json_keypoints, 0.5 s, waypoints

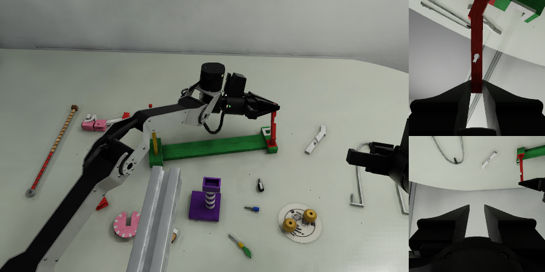R 259 -325 269, 81 -11 -57, 14 99 0, 24. L 515 -170 127, 14 -98 -16, 89 20 -41, 14. Camera -122 -37 708, 66 5 -75, 8 -100 0
{"right": {"points": [161.6, -311.3, 337.8, 255.9, -346.6, 269.0, 261.9, -303.6, 268.9]}, "left": {"points": [497.2, -52.7, 145.7, 529.5, -166.6, 120.1, 499.6, -173.2, 134.0]}}

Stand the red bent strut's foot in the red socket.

{"right": {"points": [161.5, -311.4, 337.9, 255.8, -346.6, 269.0, 261.9, -303.6, 269.0]}, "left": {"points": [496.8, -53.4, 144.7, 523.9, -168.4, 121.7, 506.2, -172.5, 130.1]}}
